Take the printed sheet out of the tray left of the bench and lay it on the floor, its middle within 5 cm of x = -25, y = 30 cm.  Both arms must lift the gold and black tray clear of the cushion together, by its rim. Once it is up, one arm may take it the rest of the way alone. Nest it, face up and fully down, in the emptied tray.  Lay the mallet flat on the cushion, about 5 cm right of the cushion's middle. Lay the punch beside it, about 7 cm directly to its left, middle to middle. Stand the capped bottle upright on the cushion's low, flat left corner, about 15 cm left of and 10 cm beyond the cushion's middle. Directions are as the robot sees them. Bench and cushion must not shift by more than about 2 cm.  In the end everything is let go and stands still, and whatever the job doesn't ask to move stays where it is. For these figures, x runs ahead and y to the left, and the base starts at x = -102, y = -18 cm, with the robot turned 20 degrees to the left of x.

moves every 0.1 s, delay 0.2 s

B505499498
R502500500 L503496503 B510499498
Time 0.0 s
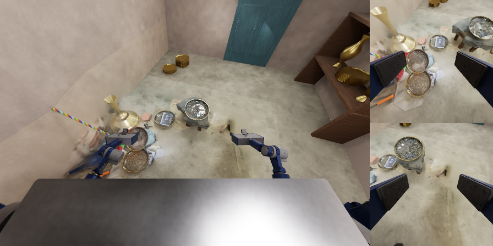C554 R598686361499569572600498503086e603634233 L409686362501568574600501497087e402634233 E500554

R502499500 L503496503 B515498499
L501497502 B518498499
L501498501 B519497499
B519497499
B519497498
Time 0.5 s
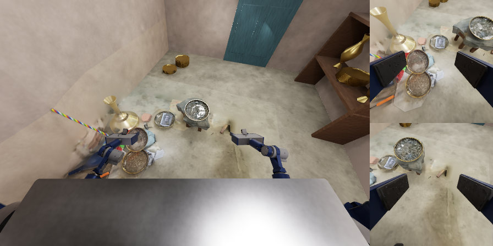C554 R596687366499569572600498503086e600635238 L407687367501568574600501498087e400635238 E500554

B519497498
B519497498
B519497498
B519497498
B519497498
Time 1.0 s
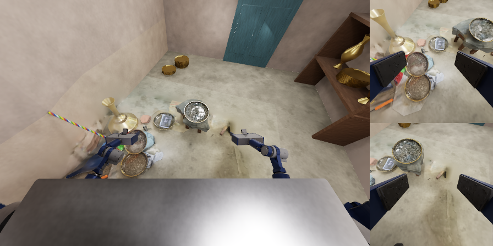C554 R596688365498569572600498504086e602636236 L407688363500567574600501499087e402636234 E500554

B519497498
B519497499
B519498499
B519498498
B519498498
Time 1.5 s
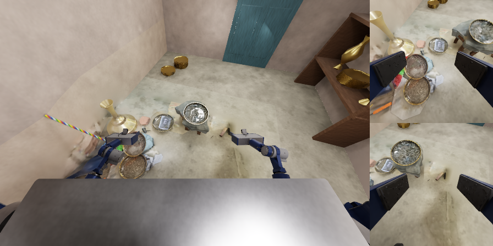C554 R593688363499569572600498503086e598636234 L404688363501567574600501498087e397636234 E500554

B519497498
B519497498
B519497498
B519497498
B519497498
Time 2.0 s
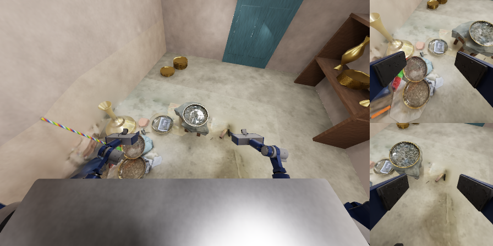C554 R594685363499569572600498503086e599633235 L405685364501567574600501498087e399633234 E500554

B519497498
B519497498
B519497499
B519497499
B519497499
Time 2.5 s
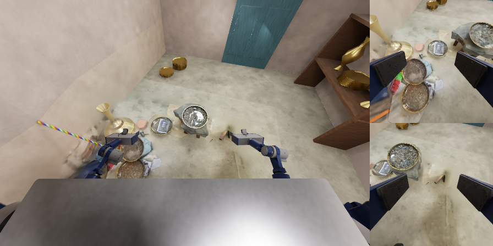C553 R594686367499569572600498503086e599634238 L405687367501567574600501498087e398635238 E500554

B519497498
B519497498
B519498498
B519498498
B519498498
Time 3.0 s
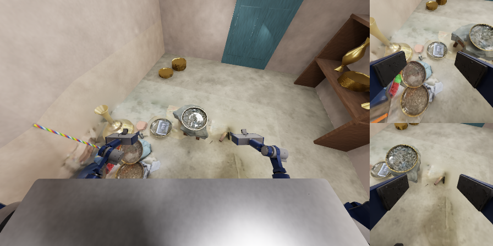C554 R599687366498569572600498504086e606635238 L410687364500567574600501499087e405635235 E500554

B519497498
B519497498
B519497498
B519497499
B519497499
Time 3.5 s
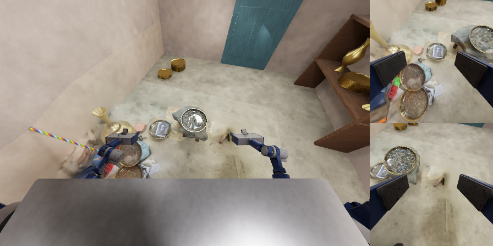C554 R598685363498569572600498504086e604633235 L409685361500567574600501499087e404633232 E500554

B519497498
B519497498
B519497498
B519497498
B519497498
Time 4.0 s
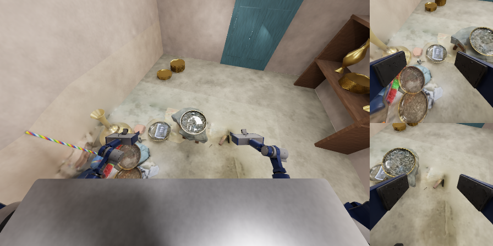C554 R592685360500569572600498503086e596633232 L403685362501567574600501497087e396633233 E500554

B519497498
B519497499
B520498499
B520498498
B520498498
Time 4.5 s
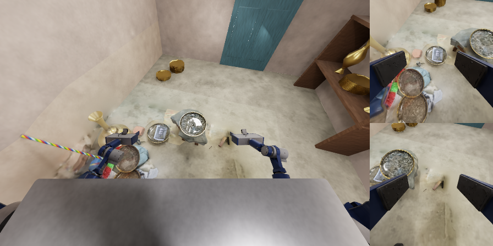C554 R595684364499569572600498503086e600632236 L406684365501567574600501498087e399632236 E500554

B519497498
B519497498
B519497498
B519497498
B519497498
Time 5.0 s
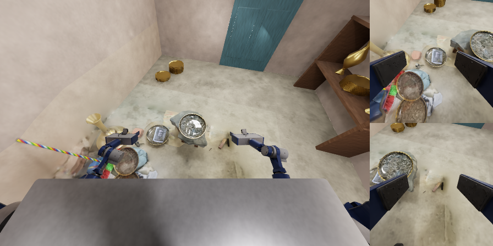C554 R592685361499569572600498503086e596633233 L403685363501567574600501497087e396633234 E500554

B519497498
B519497499
B519497499
B519497498
B519497498
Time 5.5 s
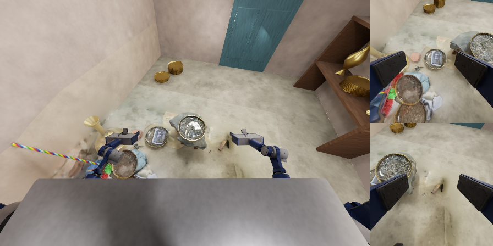C554 R593685365500569572600498502086e597633236 L405685367502567574600501497087e397633238 E500554

B519497498
B519498498
B519498498
B519498498
B519497498
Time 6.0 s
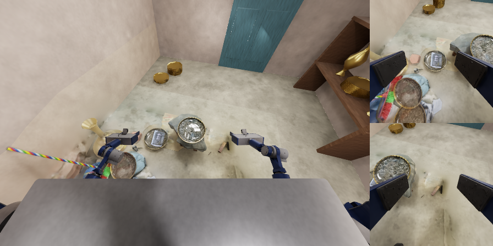C554 R597685365499569572600498504086e603633237 L408685364500567574600501498087e403633235 E500554

B519497499
B519497498
B519497498
B519497498
B519497498
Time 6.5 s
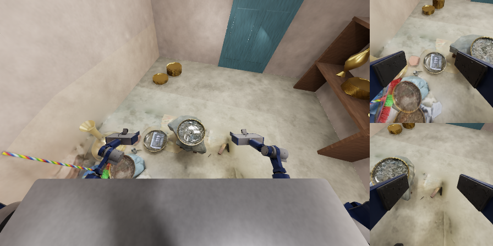C554 R595687364499569572600498503086e600635236 L407687366501567574600501497087e400635236 E500554

B519497498
B519497499
B519497499
B519497498
B519498498
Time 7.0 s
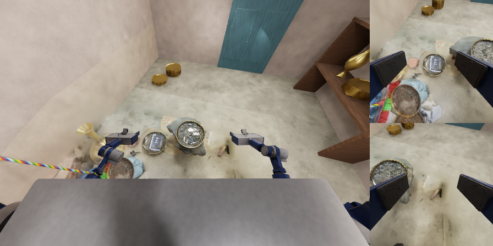C554 R595687364499569572600498503086e599635236 L406687366501567574600501497087e399635237 E500554

B519498498
B519498498
B519497498
B519497498
B519497498
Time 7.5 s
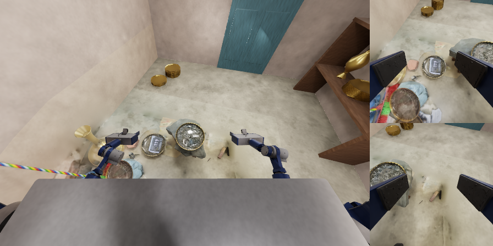C553 R594685365500569572600498503086e598633237 L405685367501567574600501497087e398633238 E500554

B519497498
B519497498
B519497499
B519497499
B520497498
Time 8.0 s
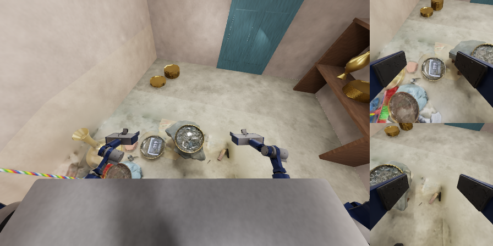C554 R592684367499569572600498503086e596632238 L403684368501567574600501497087e396632239 E500554

B520497498
B519497498
B519497498
B519498498
B519498498
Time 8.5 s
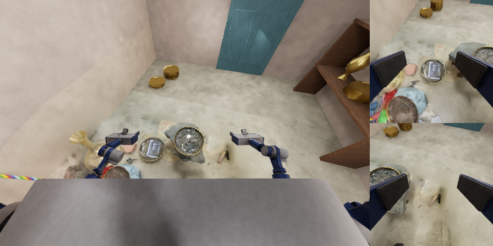C554 R596685366499569572600498503086e601633237 L407685366501567574600501498087e401633237 E500554

B519498499
B519497499
B519497498
B519497498
B519497498
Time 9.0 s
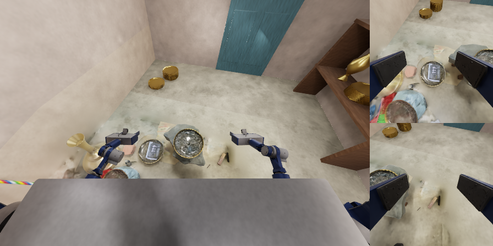C555 R598685358500569572600498502086e601633230 L409686361502567574600501497087e401634232 E500554

B519497498
B519497498
B519497498
B519497499
B519498499
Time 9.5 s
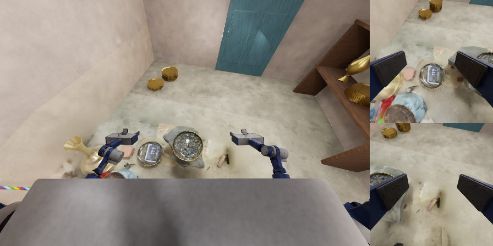C553 R593687367499569572600498503086e597635239 L404688368501567574600501497087e397636239 E500554

B519498498
B519498498
B519497498
B519497498
B519497498
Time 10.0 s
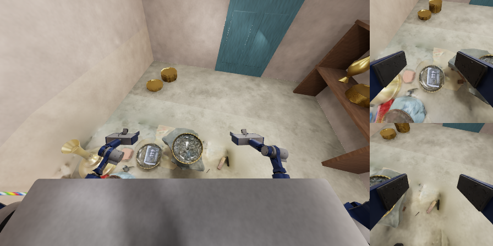C554 R595686366500569572600498503086e600634237 L407686368501567574600501497087e400634238 E500554

B519497498
B520497498
B515498499
B510498500
hold
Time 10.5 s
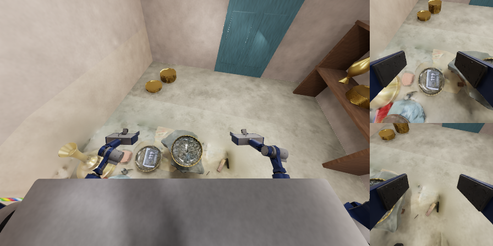C553 R592684366499569572600498503086e597631237 L403684366501567574600501498087e397632236 E500554

hold
hold
hold
L499506500499500500464
L498512500498500500463
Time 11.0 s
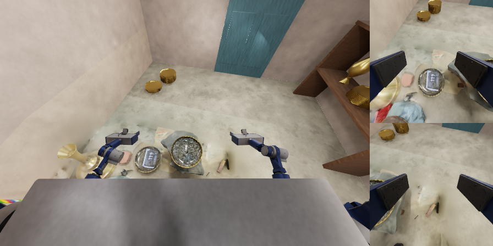C554 R596686365499569572600498503086e601633236 L407686365501567574600501498087e401634236 E500554

L498513500499500500486
L498513499499500500500
L498514499
L498514500498500500500
L498513499
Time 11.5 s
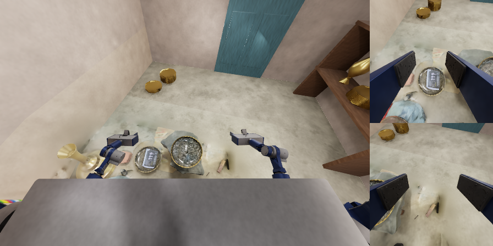C554 R596686365499569572600498503086e601633236 L406693365501569572600502497052e400634237 E500554

L499512500498500500500
L499513500497500500500
L498513499496500500500
L498513499496500500500
L498514500497500500500
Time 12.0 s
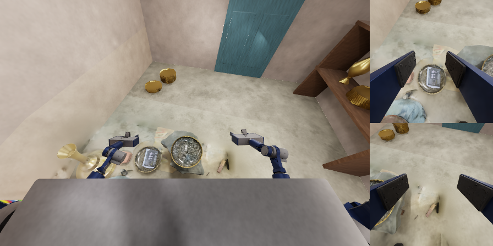C554 R596686365499569572600498503086e601633236 L405700365501573569600501497052e400634240 E500554

L498514500497500500500
L498513500496500500500
L498513500496500500500
L498513500496500500500
L499512500496500500500
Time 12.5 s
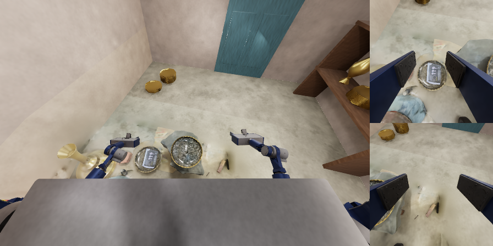C554 R596686365499569572600498503086e601633236 L404707364501577563600501498052e399633244 E500554

L499513500496500500500
L499514499496500500500
L498513499496500500500
L498513500496500500500
L498513500496500500500
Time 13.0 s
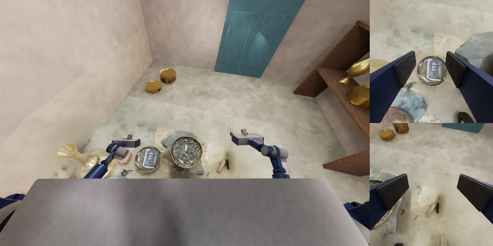C554 R596686365499569572600498503086e601633236 L403715364501582557600501498052e398632250 E500554

L498513500496500500500
L499512500496500500500
L499512500496500500500
L498513500497500500500
L498514500497500500500
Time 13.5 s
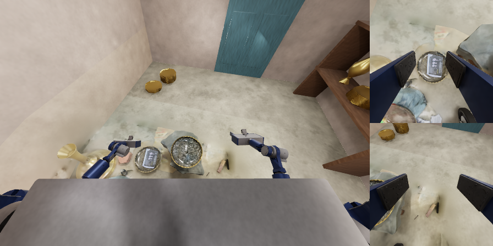C554 R596686365499569572600498503086e601633236 L402722363501587550600501498052e398631256 E500554

L498513500497500500500
L499512501497500500500
L499513500496500500500
L498513500496500500500
L498512501497500500500
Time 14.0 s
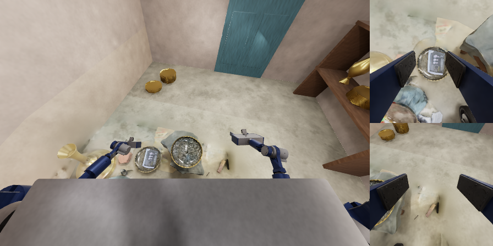C554 R596686365499569572600498503086e601633236 L401730363500590544600501498052e398628263 E500554

L499512501497500500500
L499512501
L499512501498500500500
L499513500497500500500
L499512501
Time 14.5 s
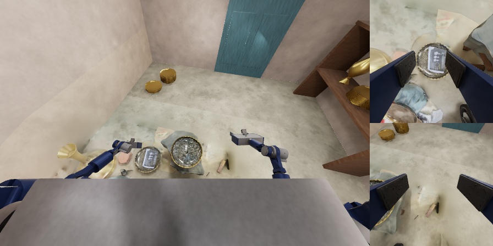C554 R596686365499569572600498503086e601634236 L399738362500592539600501498052e400623274 E500554

L499512502498500500500
L499512502497500500500
L499511501
R500502500 L499514501499500500500
L498515499498500500500
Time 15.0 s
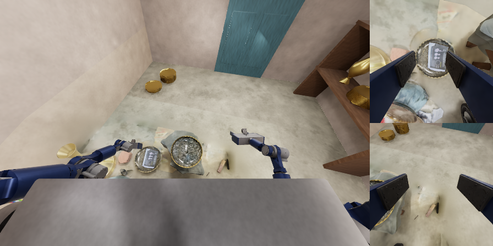C554 R595690365500569573600498502086e598641237 L398748366501593536600500497052e401624288 E500554

L498515501498500500500
R500497500 L499516501
R500496500 L499516500498499500500
R500496499 L498516499
R500494500 L498515501498500500500
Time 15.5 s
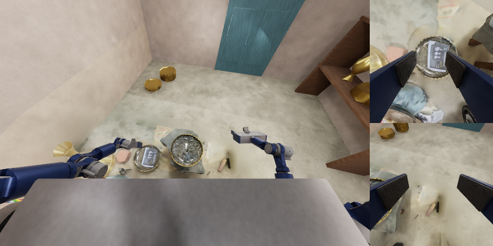C554 R596679363499569572600498504086e602635236 L400742360500595532600500499052e404617284 E500554

R500493500 L498515500
R500494500 L499515500
R500494499 L499515500499500500500
R500494499 L498515500
R500494500 L498516500498500500500
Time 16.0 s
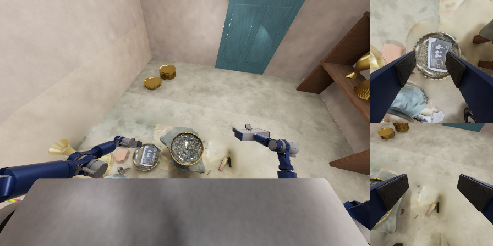C554 R592670361499569572600498503086e597635236 L395741360500595530600500498052e399616285 E500554

R500493500 L498516500
R500495499 L499516501
R500494499 L498515500499500500500
R500493500 L498515500
R500493500 L498515500499500500500
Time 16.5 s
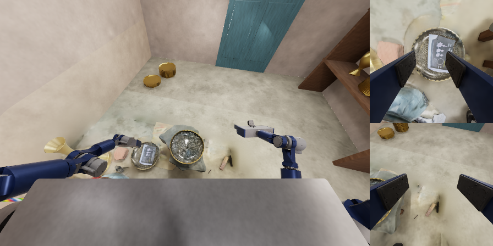C553 R591659365499569572600498503086e597633243 L393738364501596528600500498052e398613291 E500554

R500494499 L499515499
R500494499 L499516500498500500500
R500494499 L498515501
R500495500 L498515501
R500493500 L498516500499500500500
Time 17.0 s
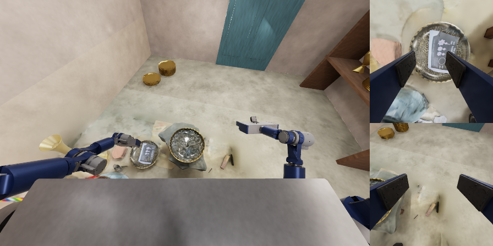C554 R593652365499569572600498504086e601633247 L394737363500597525600500499052e400612291 E500554

R500493499 L498516500
R500495499 L499515500498500500500
R500494499 L499515500
R500494499 L498515501
R500493500 L498515500499500500500
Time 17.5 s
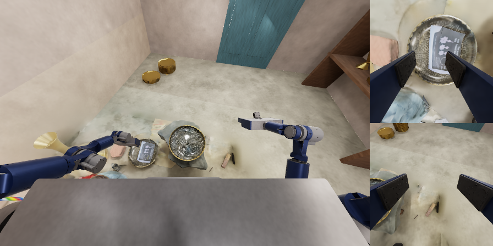C554 R595644361499569572600498504086e603633248 L395736357500597523600500499052e401612287 E500554

R500493500 L499516500
R500494499 L499516500499500500500
R500493499 L498515500
R500494499 L499514500499500500500
R500494499 L499512500
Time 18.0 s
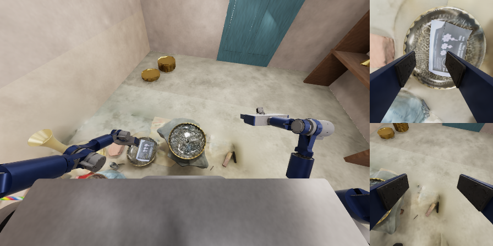C553 R594637363499569572600498503086e603633257 L393738362500598521600500498052e400613292 E500554

R500494500 L499510500499500500500
R500493500 L499510500
R500494499 L499509500
R500495499 L500508500
R500495500 L500507501e500511499
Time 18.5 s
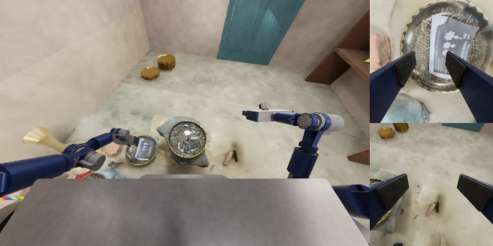C554 R602632361500569572600498502086e609633259 L400738361501598520600500497052e406614292 E500554

R500496500 L500508500e500513498
R500496500 L500507499
R500497500 L500506500
R500497499 L500505500
L500505500499500500500
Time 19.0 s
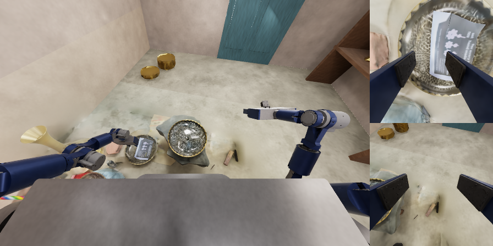C554 R594627361499569572600498503086e603630262 L392736359500598520600500498052e400612290 E500554

R500498500 L499504500
L499505500
R500498500 L500505500
L500505500
L500504500
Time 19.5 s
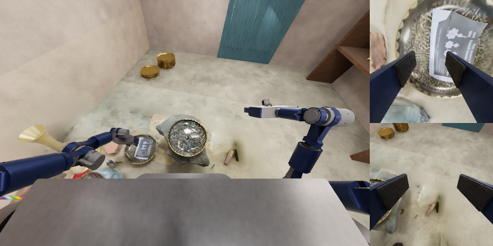C554 R595625365499569572600498504086e605629270 L393736363500598519600500499052e400611295 E500554

R500498500 L500505499
L499505500
L500505500
L500504500
L500503500
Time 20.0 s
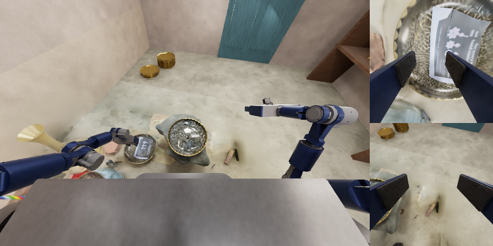C554 R595620363499569572600498503086e604625269 L393733362501598519600500497052e399608294 E500554

hold
hold
hold
hold
hold
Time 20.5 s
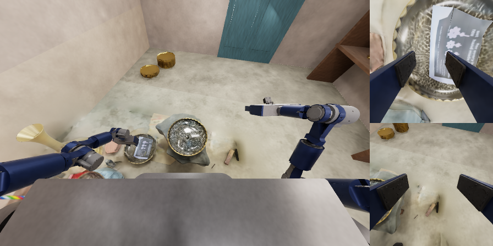C554 R595619363499569572600498503086e604625270 L393733362500598519600500497052e399608293 E500554

hold
L501506503503501500500
L501511507506502500500
L501512506506502499500
L501512505506502499500
L501508503504502500500
L500508502
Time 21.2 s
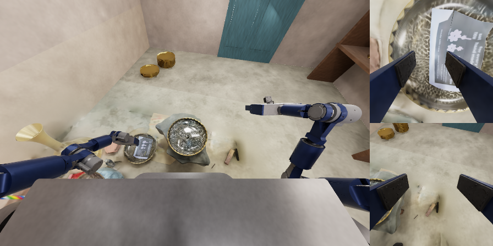C553 R598616365499569572600498504086e608622273 L397734364502596528600499496052e402608292 E500554

L500509502502501500500
L501510502
L501509501502501500500
L500508502
R500498500 L500507502502500500500
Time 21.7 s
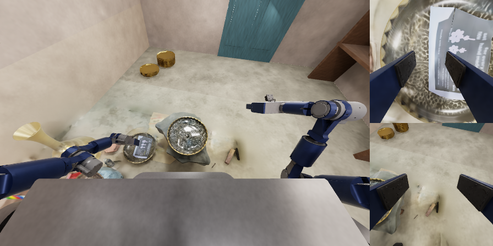C554 R594616364499569572600498503086e604624274 L393738367502594533600500493051e397613291 E500554

L500507502
R500498500 L501505501501501500500e497509495
L500505501e499506497
R500498499 L499505500
L501505500501500500500
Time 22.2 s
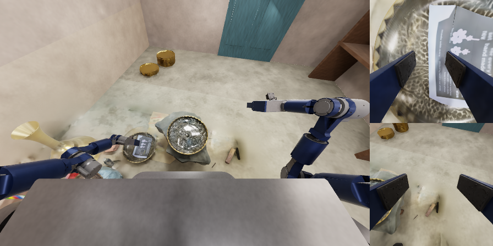C554 R596613365499569572600498504086e606622277 L394738367502594535600500493051e399612290 E500554

L501504501
L501504501501501500500
L500504501
L500504501501500499500
L500504500
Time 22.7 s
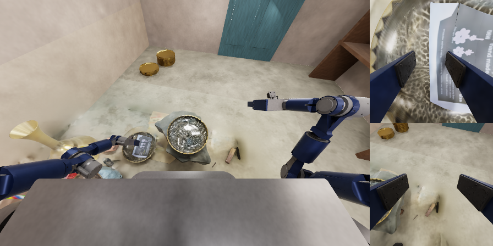C554 R594609360500569572600497503086e603619275 L392736365503593536600500492051e396611287 E500554

L500503500
L500503501
L500503500
L500503500
L500504500
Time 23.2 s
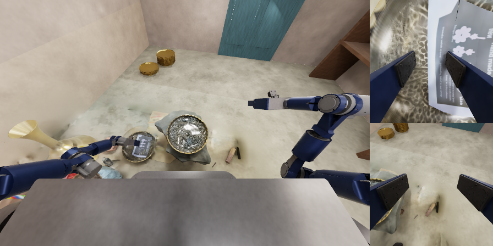C554 R594608360500569572600498503086e603618276 L393736365503593537600500492051e396611287 E500554

L500504500
L500502500500500500460
L500501500500500500460
L500501500500500500472
L500501500500500500485
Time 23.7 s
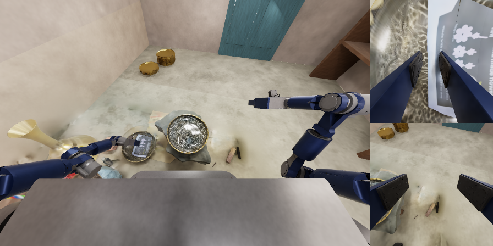C554 R597606364499569572600498503086e608616281 L396735368503593537600500492016e400609290 E500554

L500501500500500500492
L500501500500500500492
L500500500500500500492
hold
hold
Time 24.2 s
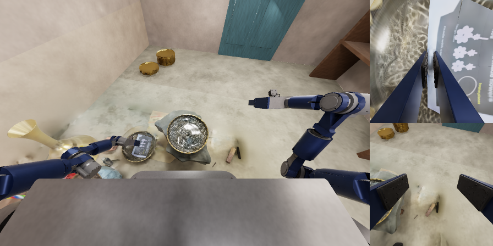C554 R597605364499569572600498503086e608616281 L397735368503593537600500492009e400609290 E500554

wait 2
Le500501500
L502499501e497502498
L503498501499500499492e494504495
L504496501499500498492e492505494
L505494502e489508489
L505492501499500498492e486508487
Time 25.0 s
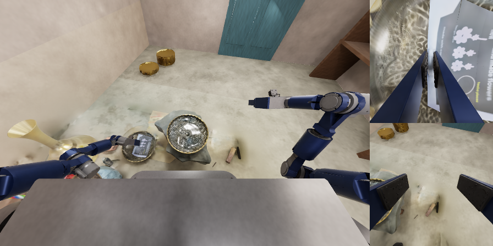C554 R597605364499569572600497503086e608616281 L398733368505593536600498492009e397611288 E500554

L504489499e485508487
L503486499499500498492e483509484
L501483496e482508483
L500479495e481507481
L500476495e481506482
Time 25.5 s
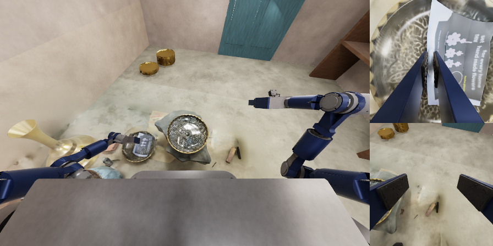C554 R597605364499569572600497503086e608616281 L401726369508593535600494492009e389614281 E500554

L498474492e482505482
L497472491e482504482
L496470489e482503482
L496469488500500502492e483502482
L495470487e484501483
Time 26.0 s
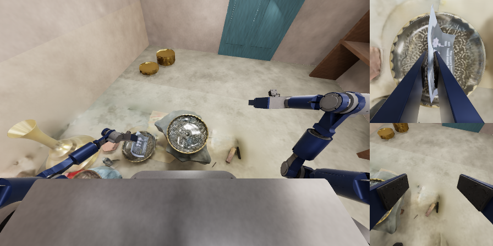C554 R597605364499569572600497503086e608616281 L400710365508593535600494492009e379617270 E500554

L495471487501501502492e485500484
L495474487501500503492e487500485
L495478488e489500488
L497482490501500502492e491499490
L498486492e493500492
